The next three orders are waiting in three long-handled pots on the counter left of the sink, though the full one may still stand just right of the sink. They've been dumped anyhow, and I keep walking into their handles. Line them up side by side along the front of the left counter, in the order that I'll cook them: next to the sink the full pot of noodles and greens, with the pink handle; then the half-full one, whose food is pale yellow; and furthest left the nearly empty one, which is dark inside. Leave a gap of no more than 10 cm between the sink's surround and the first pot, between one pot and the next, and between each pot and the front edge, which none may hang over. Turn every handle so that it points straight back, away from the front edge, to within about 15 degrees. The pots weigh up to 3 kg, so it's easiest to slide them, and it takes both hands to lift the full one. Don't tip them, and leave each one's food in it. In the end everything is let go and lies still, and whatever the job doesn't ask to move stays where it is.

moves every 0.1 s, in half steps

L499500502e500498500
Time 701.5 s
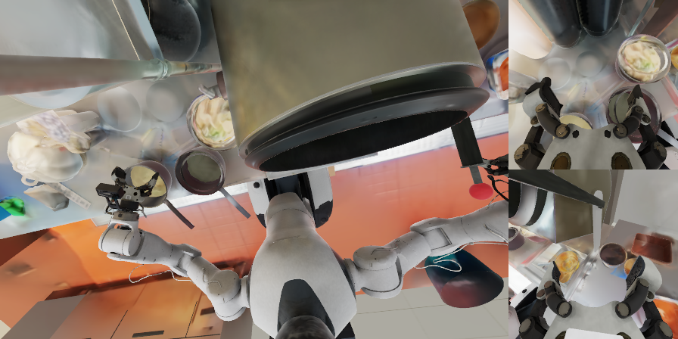C615 R632639217431527567570501571121e647663115 L388668173509560579599500488121e414668063

L497500507501498503500e496496500
L494500515500498504500e492490499
L492500520501498507500e487484499
L484500528502496512500e483478499
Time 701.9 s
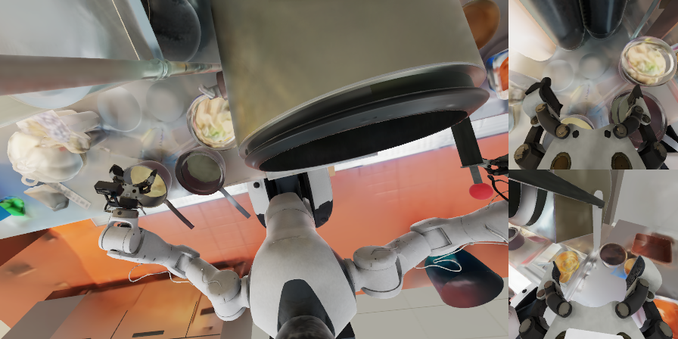C615 R632639217431527567570501571121e647663115 L386668176505560580599505490121e412666063

L480502533503494514500e480474500
L478502536503494519500e478470500
L476502538502494520500e477464499
L473500539504496526500e474458500
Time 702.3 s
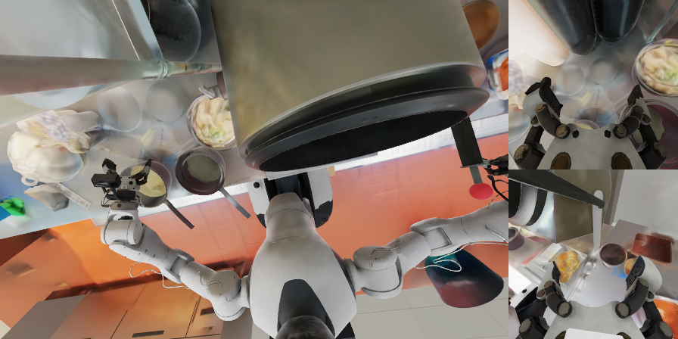C615 R632639217431527567570501571121e647663115 L381668184493557582598519495121e408659062

L469500539505498530500e475454498
L468502536506498533500e474452500
L466498536508500538500e477448499
L470498531506506542500e477444499
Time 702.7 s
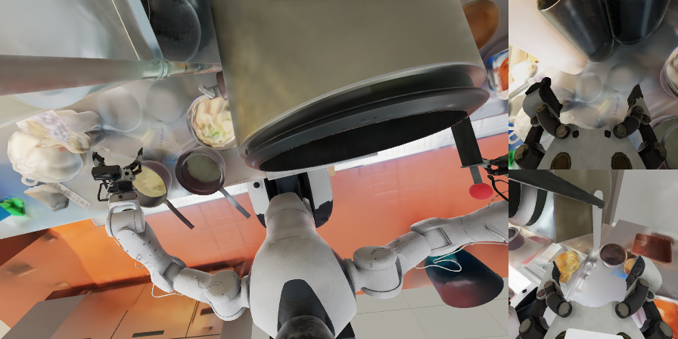C615 R632639217431527567570501571121e647663115 L375667191480549585592540498121e403651062

L472496525507510546500e479440498
L476496520508514549500e480436496
L486500514505520550500e484434498
L494502504503526551500e486434496
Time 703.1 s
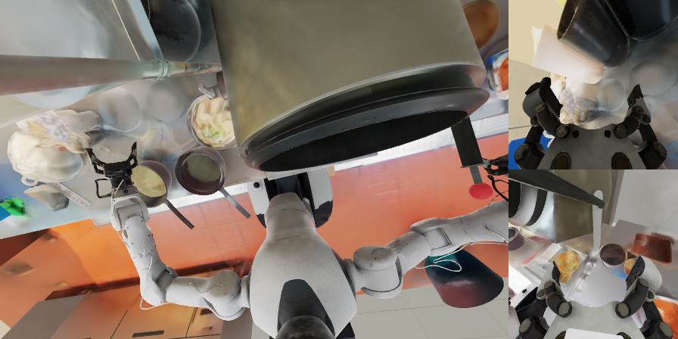C615 R632639217431527567570501571121e647663115 L370665196475535590571570493121e400638061

L502508494500532552500e491432496
L512518481496536550500e493430495
L518530466491540548500e498430495
L524542452487544547500e500432494
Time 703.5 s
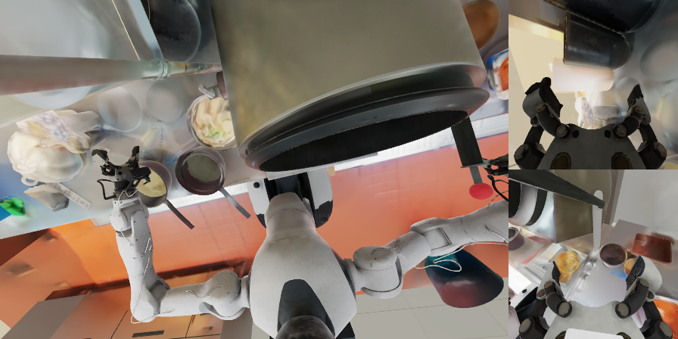C615 R632639217431527567570501571121e647663115 L374668192492529596532591475121e398622060

L524550436482546542500e505434493
L524558417478546538500e507434494
L522568396473548534500e511434494
L518570380468548530500e513438495
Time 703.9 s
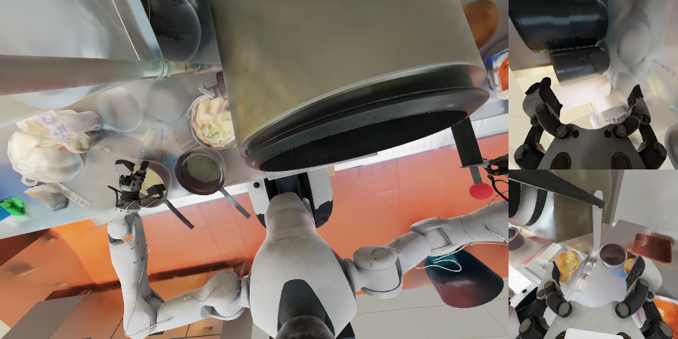C615 R632639217431527567570501571121e647663115 L381680174517544588494590456121e400609059

L511566366464544524500e516442494
L505562353462540519500e518446494
L499548346463538517500e518448494
L496538344462534514500e519452495
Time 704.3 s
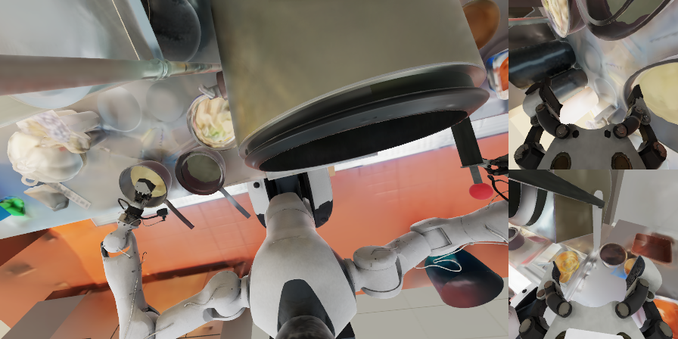C615 R632639217431527567570501571121e647663115 L383691148532566568469575442121e403599058

L494528348461530510500e519458495
L493518356465524505500e517464496
L492508369470520505500e517468496
L494502385472516504500e515472495
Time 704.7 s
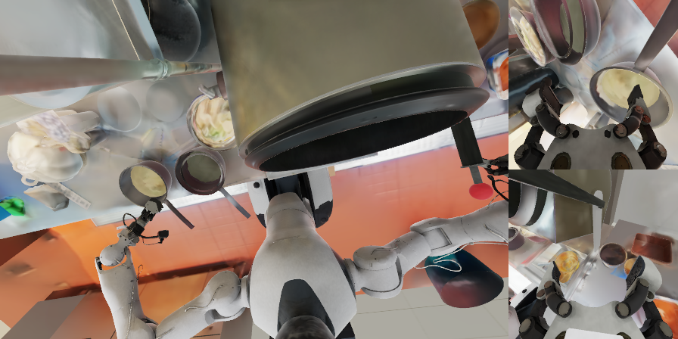C615 R632639217431527567570501571121e647663115 L382695115540583539452555432121e407591057

L495496409478512502500e512480496
L495494433483508499500e507486499
L496496462491504501500e504492500
L497498486e503496499
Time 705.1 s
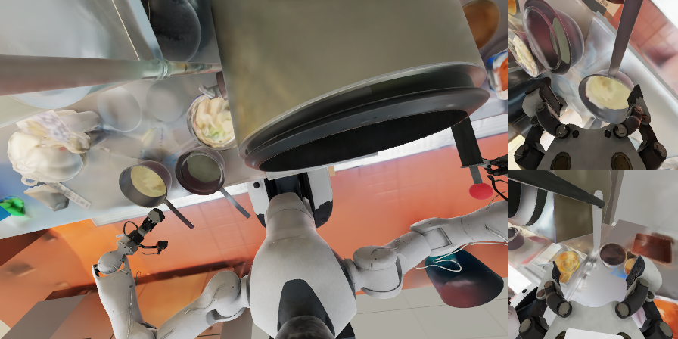C615 R632639217431527567570501571121e647663115 L382694103542586529449548429121e408588056

L500500496
hold
hold
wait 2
L509524484500506500460
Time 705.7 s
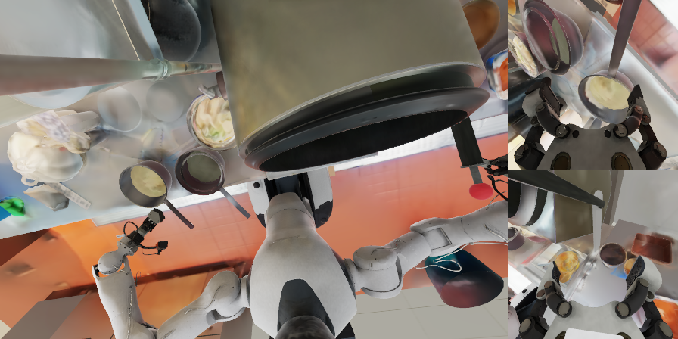C615 R632639217431527567570501571121e647663115 L382695103541587528448548430114e408589056

L518548468500510500460
L527574461499512497460
L531586463499512497467
L524574478499508497479
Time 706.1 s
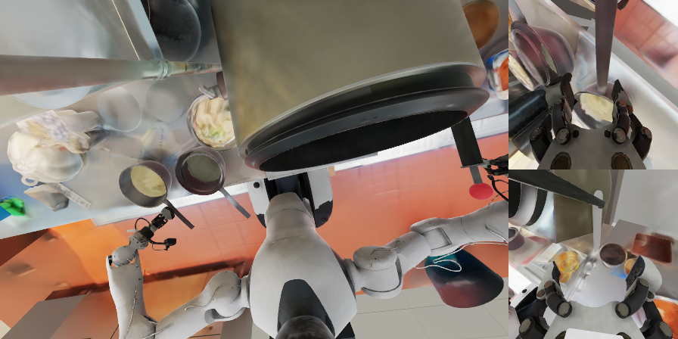C615 R632639217431527567570501571121e647663115 L386707097543586525442548434066e406593057

L518558492497502497491
L510546502
L511542505
L509538504
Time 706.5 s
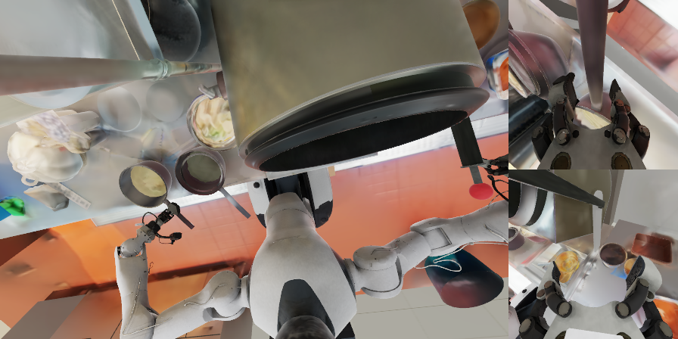C615 R632639217431527567570501571121e647663115 L388717096545586524442548434057e403600057

L509536504
L506522502500500500460
L502508501500500500460
L500502500499500502460
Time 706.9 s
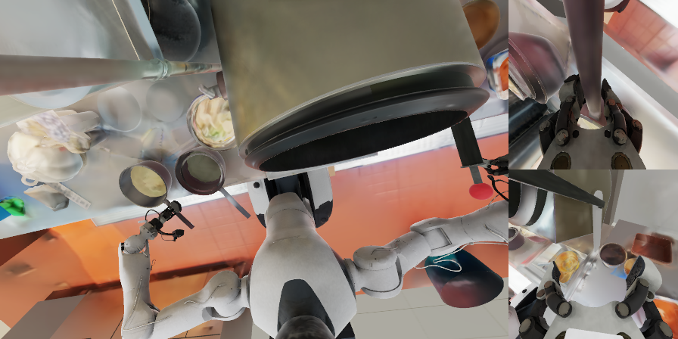C615 R632639217431527567570501571121e647663115 L389722097544586524442548434023e402603057

L500500500500500500475
L502500501500500500480
L502500501500500500481
L502500501500500500481
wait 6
L500492500
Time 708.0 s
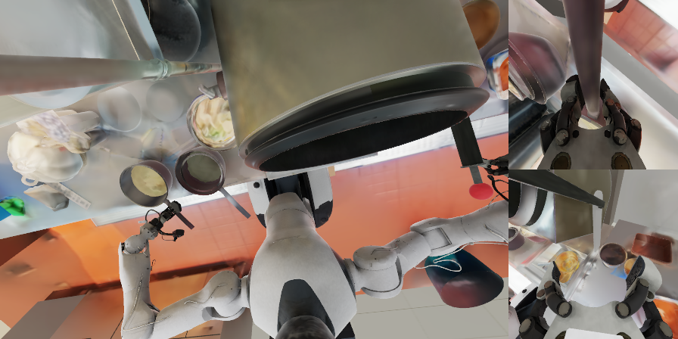C615 R632639217431527567570501571121e647663115 L390722097544586524442548434020e402603057

L500486500
L490488509500494500490
L480492518502488501490
L465496533501480503490
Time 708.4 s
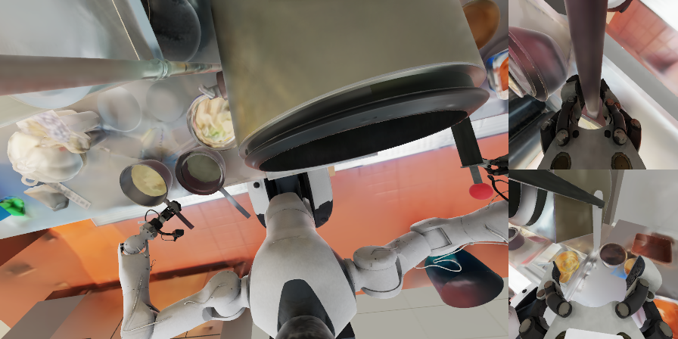C615 R632639217431527567570501571121e647663115 L389720099544586526446548431019e402603057

L453496541501474503490
L441496553501470503490
L439496559501466503490
L434496565501462503490
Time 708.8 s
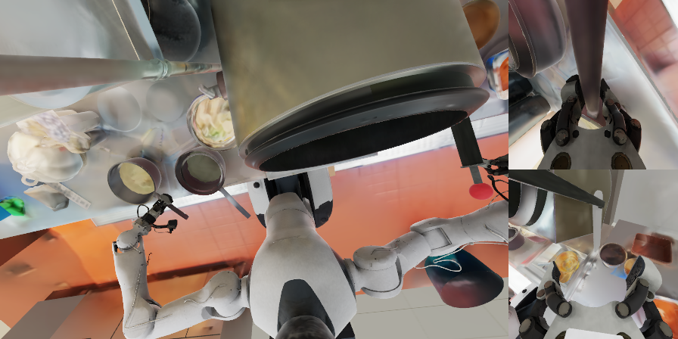C615 R632639217431527567570501571121e647663115 L379720109537586535463548420020e401608057

L431496567501462503490
L432494569503462503490
L434494570504462502490
L437492573504462502490
